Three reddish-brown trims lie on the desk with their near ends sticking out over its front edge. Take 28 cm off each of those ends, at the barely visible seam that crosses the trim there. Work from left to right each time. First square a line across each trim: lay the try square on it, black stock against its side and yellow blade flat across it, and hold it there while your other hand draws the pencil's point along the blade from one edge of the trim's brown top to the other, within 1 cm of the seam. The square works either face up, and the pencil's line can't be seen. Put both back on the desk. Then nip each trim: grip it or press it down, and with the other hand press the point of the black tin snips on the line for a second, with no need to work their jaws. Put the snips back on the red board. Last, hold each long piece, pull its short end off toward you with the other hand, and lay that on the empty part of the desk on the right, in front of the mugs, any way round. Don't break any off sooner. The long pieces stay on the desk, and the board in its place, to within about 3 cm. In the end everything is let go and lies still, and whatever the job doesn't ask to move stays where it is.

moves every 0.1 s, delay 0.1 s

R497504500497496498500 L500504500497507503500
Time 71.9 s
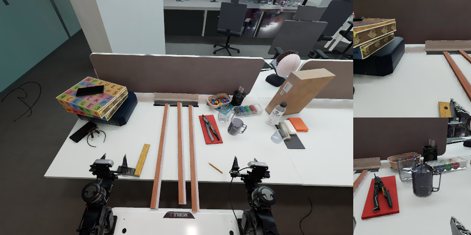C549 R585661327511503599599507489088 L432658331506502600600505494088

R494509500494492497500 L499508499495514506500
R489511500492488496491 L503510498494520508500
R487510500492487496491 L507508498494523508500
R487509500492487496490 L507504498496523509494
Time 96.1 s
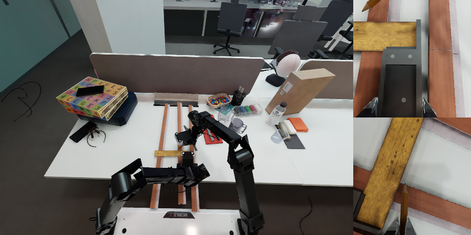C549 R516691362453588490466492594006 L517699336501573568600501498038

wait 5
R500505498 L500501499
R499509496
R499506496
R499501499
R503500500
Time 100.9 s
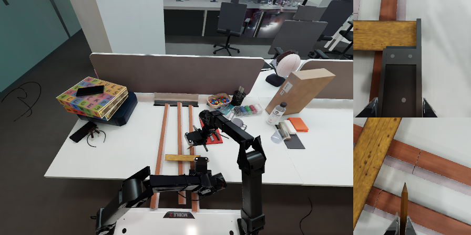C549 R529687359454588490467493594006 L533694325505574567600500494038

R506501496 L504504496
R506501495 L499504499
R506500495 L498504501
R505500496500501501495 L498504501
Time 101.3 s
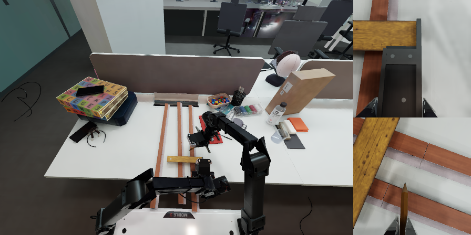C549 R532687357453588491468493595006 L535694324505574567600500493038

R505501496 L498504501
R505501496 L498504501
R505501496500501501495 L498503500
R502500497 L499502500
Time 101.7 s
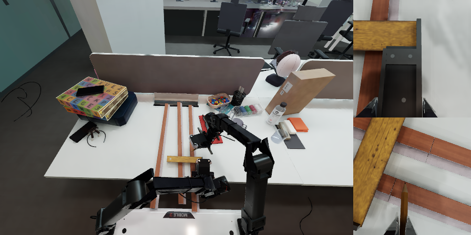C549 R535687356453588492469493595006 L535694324504574567600500494038

hold
R498500500
R498501500
R498501500
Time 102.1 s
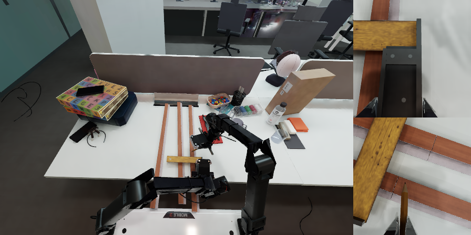C549 R536687355453588492470492595006 L535695324504574567600501494038

hold
hold
hold
hold
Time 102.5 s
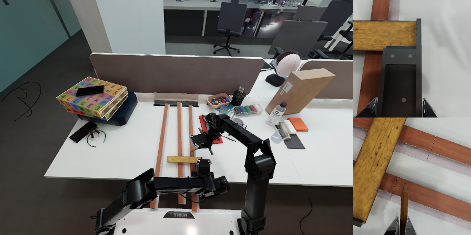C549 R535687355453588492470492595006 L535695324504574567600501494038

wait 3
R499503500 L500504505499500500490
R499504499 L499507510
R499505499 L500508511
R499504500 L501507509498500500490
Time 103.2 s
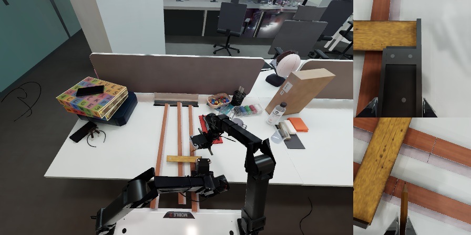C549 R535688355453588492469492595006 L535696326503574567600501495038

R499506500 L500508503
R499508499 L500508499
R499507499 L501506498497501499490
R499506499 L501507498497501499490
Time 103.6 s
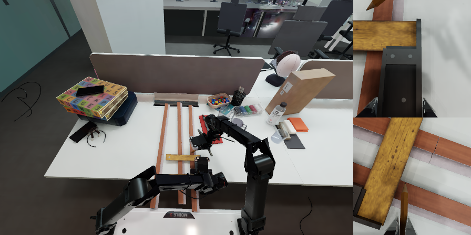C549 R535690355453588492469492595006 L534697328502574567600502495038

R498507499 L501509497497501499490
R499506500 L502509497497501499490
R499503501 L501509496497501499490
L501509496496501499490
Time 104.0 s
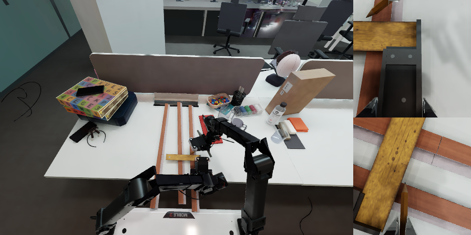C549 R534692354452588492469492595006 L534698328502573568600502495038

L501509496496501499490
L501509496496501499490
L501508496496501499490
L501508496496501499490
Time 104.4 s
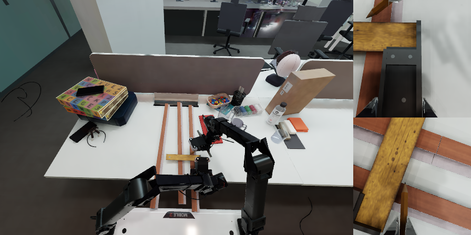C549 R534692354452588492469492595006 L534698328502573568600502495038

L501508496496501499490
L501508496496501499490
L501508496496501500490
L501508496495501500490
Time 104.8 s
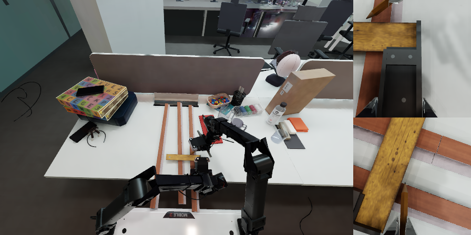C549 R534692354453588492470492595006 L534698328503573569600501495038

L501508496495501500490
L501508496496501500490
L501507495496501500490
L501507495496501500490
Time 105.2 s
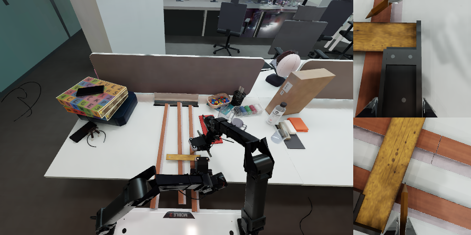C549 R534692354452588492470492595006 L534698329503573568600501495038

L501507495496501500490
L501502495498501499490
L502497496500501499490
L503499496
L503500497
L503503498
L502505498
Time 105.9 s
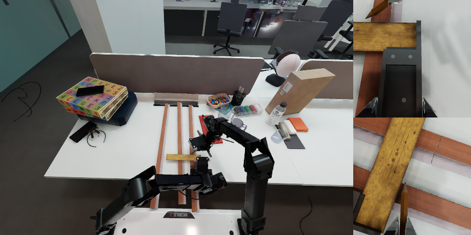C549 R534692354452588492470492595006 L534698329503573569600501495038

L502505498
L499499500
L497499500
L497500500
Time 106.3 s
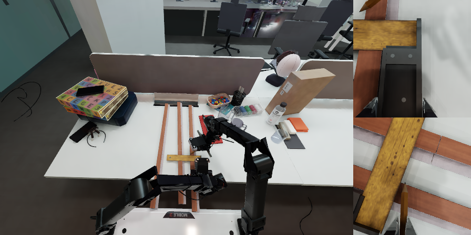C549 R534692354452588492470492595006 L535700328504573568600500494038

L497501499
L497502499
L497502499
L497502499
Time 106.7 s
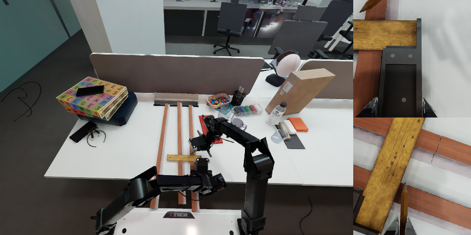C549 R534692354452588492470492595006 L535700328505573568600499494038

L497502499
L497502499
L498501499
L497502499
L497502499
L497502499
L497502499
L498502499
L497502499
L497502499
L497502499
L497501499
L497500499498500500490
L496499499497500500490
L496498499495500500490
L497499499496499500490
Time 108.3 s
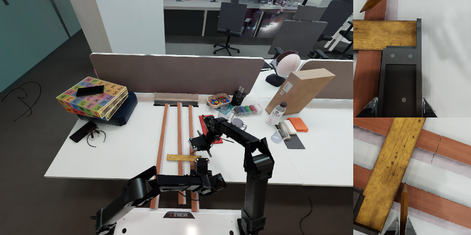C549 R534692354453588492470492595006 L534700328505573568600500493038

L497500499497499500490
L497500499
L498501499
L498501499
L498501499
L498501499
L498501499
L498501499
L498501499
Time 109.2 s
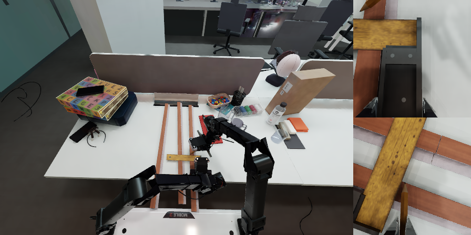C549 R534692354453588492470492595006 L534700328505575566600500493038

L498501498
L499501498
hold
hold
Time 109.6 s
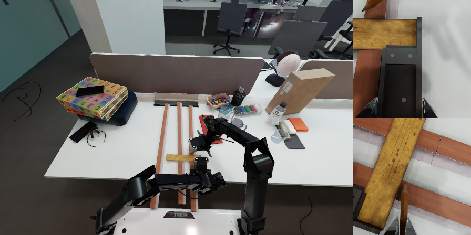C549 R534692354453588492470492595006 L534700328504575566600500494038

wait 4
L500498498498501500490
L500496498496501500490
L500496499497501500490
L501497500
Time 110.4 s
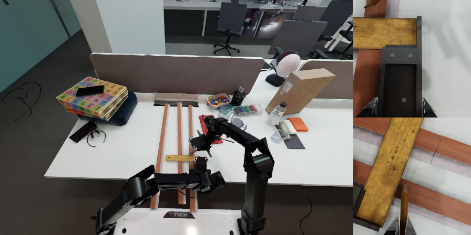C549 R534692354453588492470492595006 L533700328504577564600499494038

L502497501
L502496501
L502496501
L501496501
L500497501
L499497502
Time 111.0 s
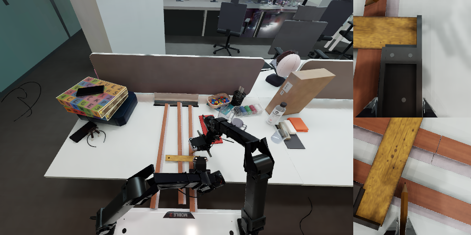C549 R534692354453588492470492595006 L533700328504578563600499494038

L499498502
L499498502
L500499502
L500501502
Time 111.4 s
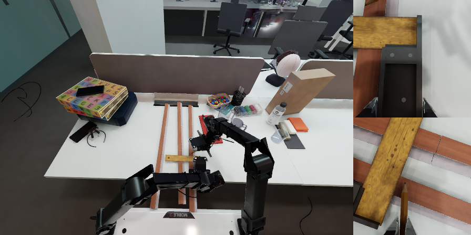C549 R534692354453588492470492595006 L533700327505578562600499494038

L500501502
L500500502
L501500502
L501500502
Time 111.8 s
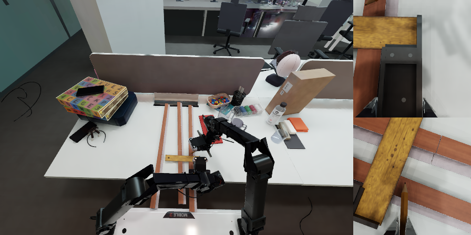C549 R534692354453588492470492595006 L533700327505578563600499493038

L501500502
L501500502
L501500502
L501500502
L501499502
L501499502
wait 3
L500497502498501500490
L500495501495501499490
L499495501496501499490
L499496499
L500496499
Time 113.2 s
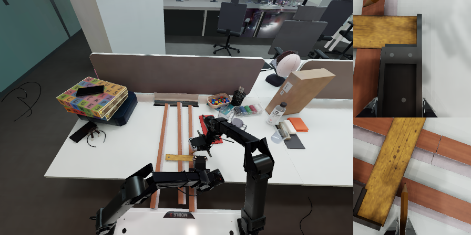C549 R534692354453588492470492595006 L533700328505579561600499492038

L500496499
L500496499
L500497499
L500497499
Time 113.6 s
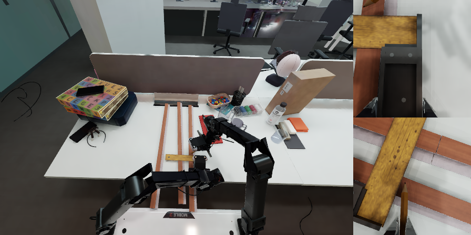C549 R534692354453588492470492595006 L532699328506580560600499492038

L500498499
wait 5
L499498500
L499497500
L499497501
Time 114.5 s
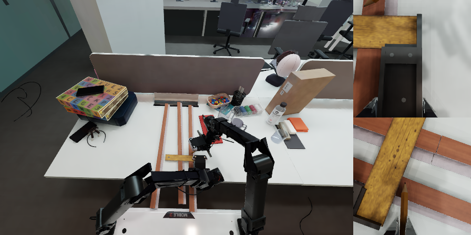C549 R534692354453588492470492595006 L532699328506581559600498492038

L500497501
L499497502
L499497502
L498498502
